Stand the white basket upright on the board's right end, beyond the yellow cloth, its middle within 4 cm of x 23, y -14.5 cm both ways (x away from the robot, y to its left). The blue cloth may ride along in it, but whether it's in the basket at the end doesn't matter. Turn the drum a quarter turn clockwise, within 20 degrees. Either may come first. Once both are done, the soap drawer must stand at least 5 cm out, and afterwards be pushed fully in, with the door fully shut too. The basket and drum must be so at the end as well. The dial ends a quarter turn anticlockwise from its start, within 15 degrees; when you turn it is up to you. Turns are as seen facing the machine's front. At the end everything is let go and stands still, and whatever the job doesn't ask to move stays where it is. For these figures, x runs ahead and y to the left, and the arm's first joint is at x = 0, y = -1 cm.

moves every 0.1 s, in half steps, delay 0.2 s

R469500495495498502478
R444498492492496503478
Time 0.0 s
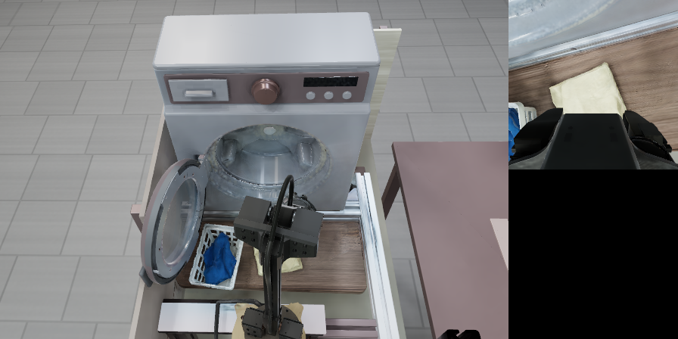C554 R508710358490596526405483526052

R441498491492490503487
R441498491489490504500
R443500490489492504500
R445500490492488503500
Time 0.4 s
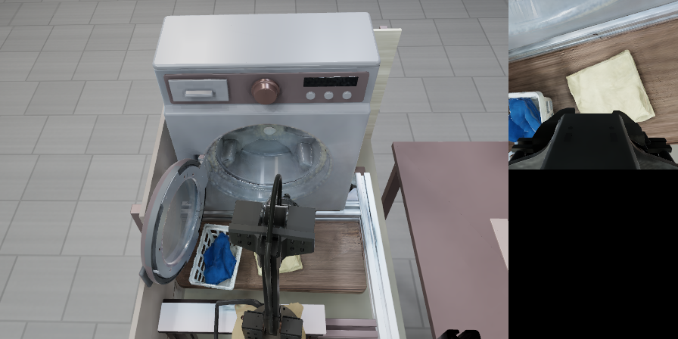C554 R498711356487597519405482527031

R465500495495492502500
R473504496493494501500
R477506496492494503500
R477506498492494503500
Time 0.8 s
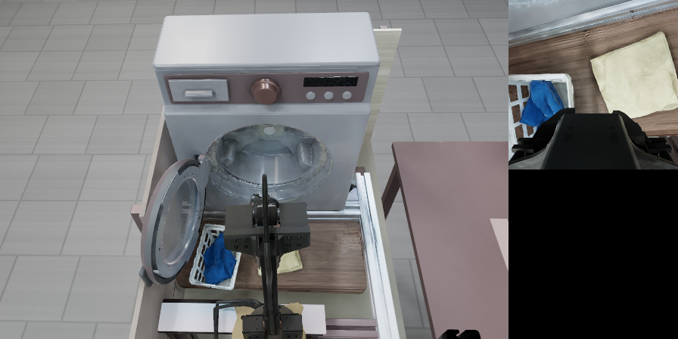C554 R490711355484598514404481523031

R482504501495496502500
R484504501495496502500
R487504500495498502500
R488504501495498502500
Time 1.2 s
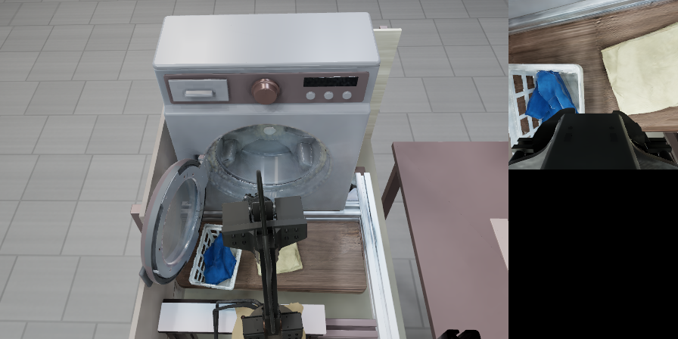C554 R486712353483598508404481520030

R486502502
R488502503497498503500
R495500502
hold
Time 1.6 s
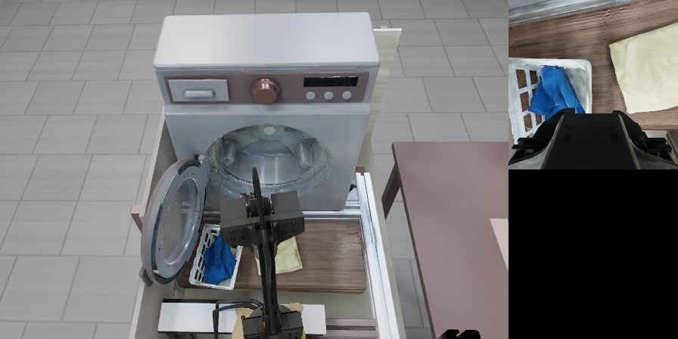C554 R483713353482598504403481518031

R500498504
R500498504
R500498504
hold
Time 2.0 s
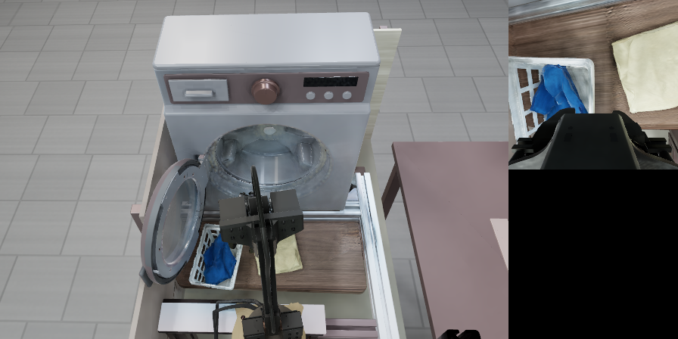C554 R483714353481598503404481518030

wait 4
R497516501
R493532501500502500500
R493538501
R494536499
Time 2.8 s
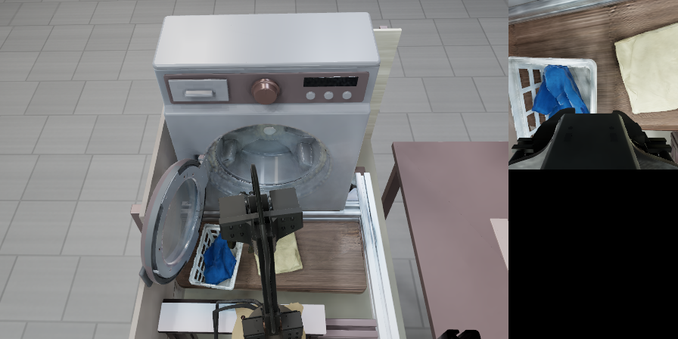C554 R482715353480598502404480519031

R496528500
R496522500
R497512501501498498470
R499504502503498499470
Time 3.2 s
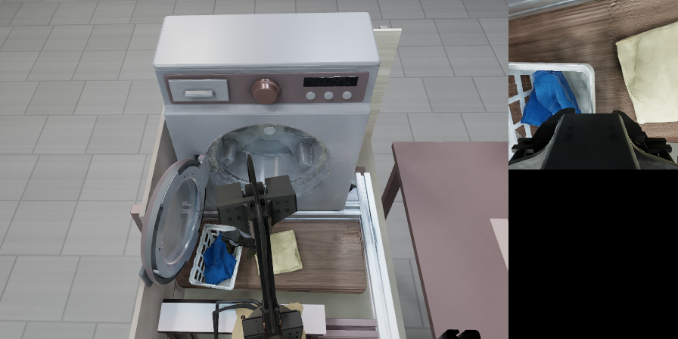C554 R481722353480598502404480520030

R500502500503500499483
R499500502501500498494
R502500501502500496494
R502500501503502499494
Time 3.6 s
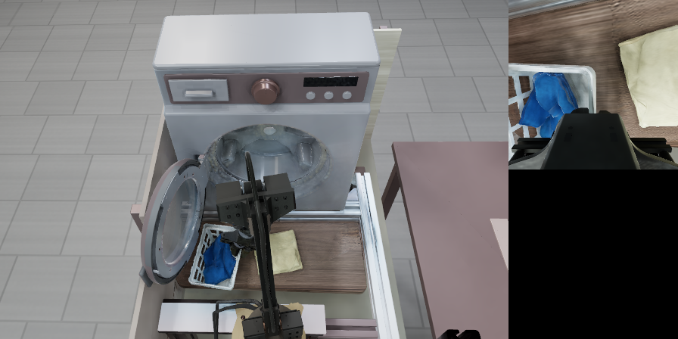C554 R480722353479598502404479519007

R519474502
R535448505
R549430507
R557426506
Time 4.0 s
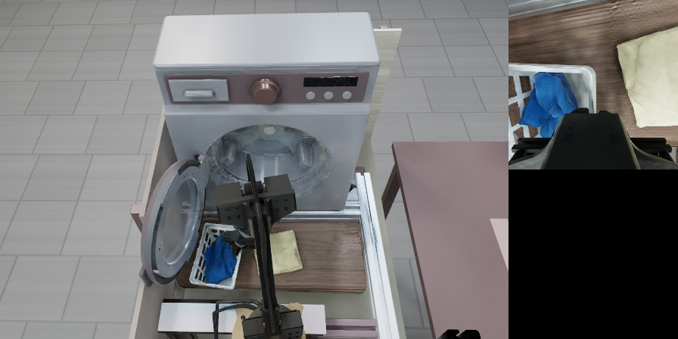C554 R482720353480598503404480518007

R538454504
R515480505
R503496499
R503496499
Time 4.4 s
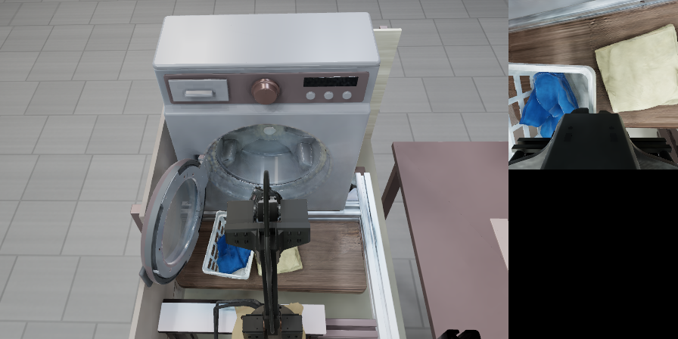C554 R490710354480598504404480519007

R503496499
R503496499
hold
hold
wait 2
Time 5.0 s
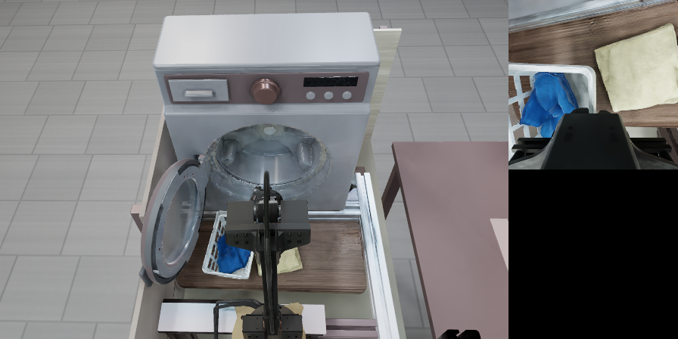C554 R490710354480598503404479519007

hold
R530496503498498499494
R559492505500496500494
R575492508
R550496505500500500494
R550498505
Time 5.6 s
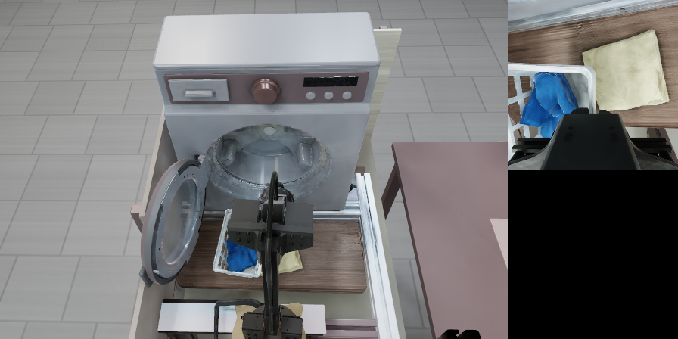C554 R497708355480598503404479517007

R560500503500496500494
R576500506500498500494
R549502503
R549506503
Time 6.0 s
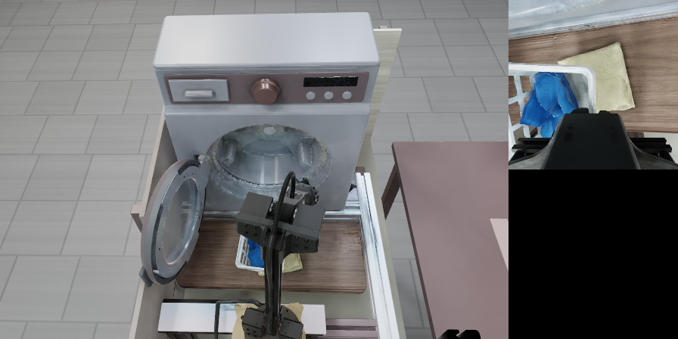C554 R508707356480598504403479515007

R558506502497496501494
R575508504
R549506503499498502494
R548510502
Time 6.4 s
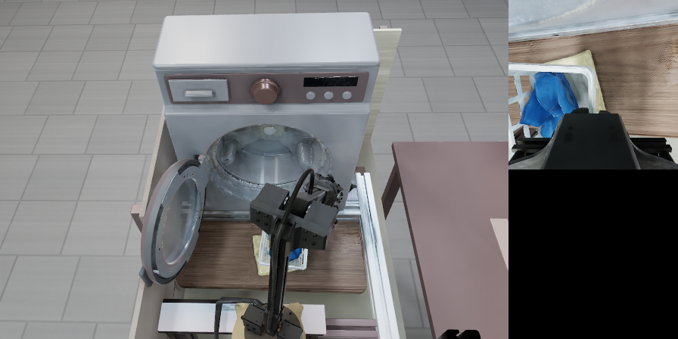C554 R520707358480598504403480514007

R558514502499494502494
R575518504
R549514503
R541526501497498501494
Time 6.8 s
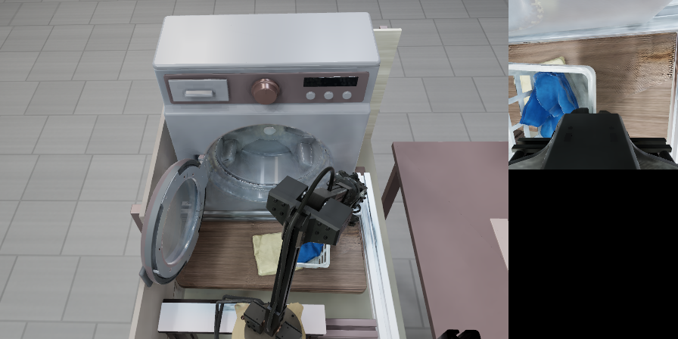C554 R532708359479598504403479511007

R541536501497492503494
R544540500498494504494
R538532500
R521520498
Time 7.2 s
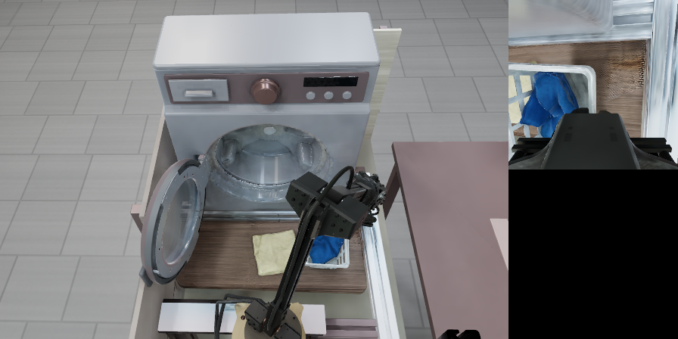C554 R542713360479598503403479509007

R507522499
R503526499
R502528501
R502524501
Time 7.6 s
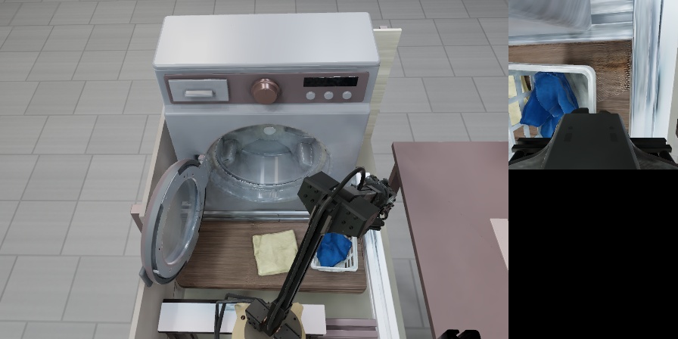C554 R544717359477597502403477509007

R502522501
R500522500
R503522499
R502520501
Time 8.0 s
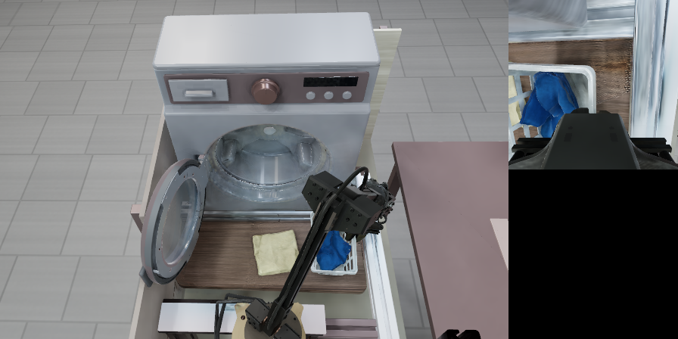C554 R545720359477597501403477508007

R502514501
R499508502
R501506503
R502506501
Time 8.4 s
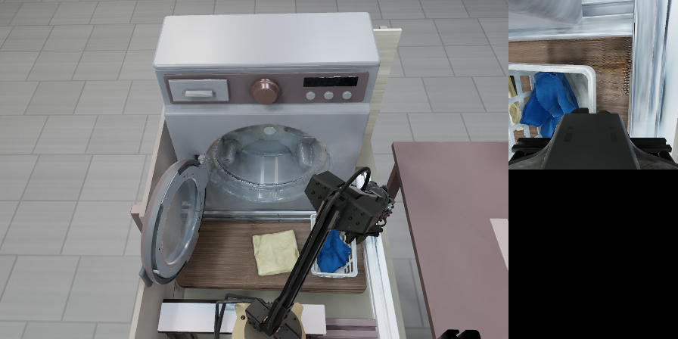C554 R545722359477597501403477508007

R499506502
R499506502
R501504503
R500506500
R499504502
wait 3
R500502500500498500522
R500502500500498500522
R498498499497500501517
R498496499
R498496499
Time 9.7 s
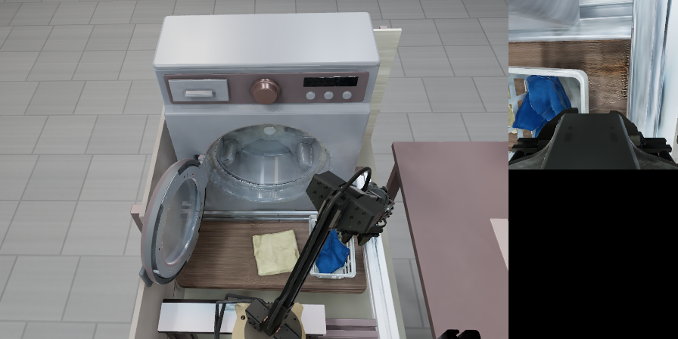C554 R546723359478598502403478507026

hold
hold
R505470498503500499500
R512440499503500497500
R503430497515502487500
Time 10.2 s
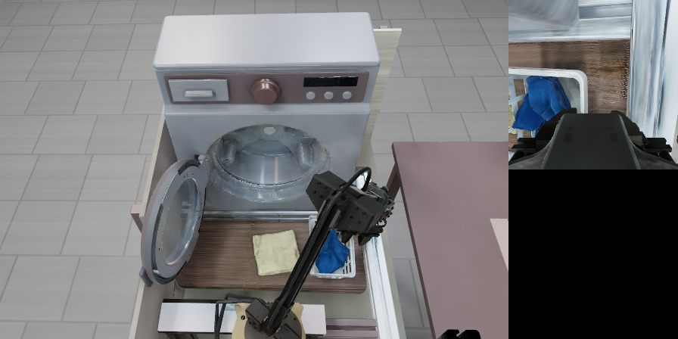C554 R545722359477597501403477507028

R493436497525502479500
R477446494529500476500
R473452496529498474500
R465454499528496473520
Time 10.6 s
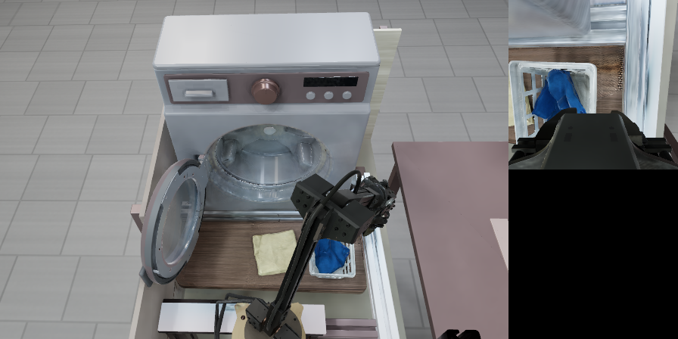C554 R546710359487598513401486506028

R458458505526492472520
R453462512526488472512
R452464513526486472500
R450466514524484471500
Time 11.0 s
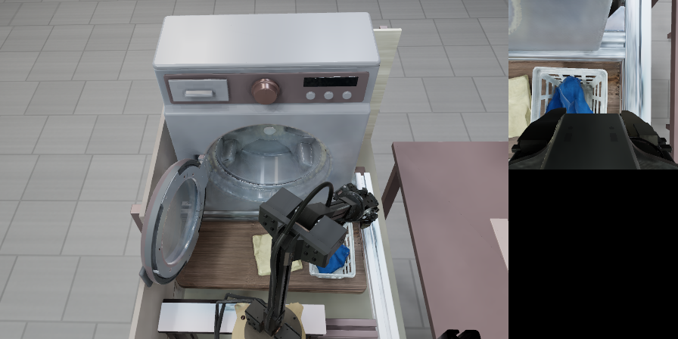C554 R539701360508593535400507503047

R448470518524482471500
R445472523524480471500
R445476525523478473500
R442478531521478472500
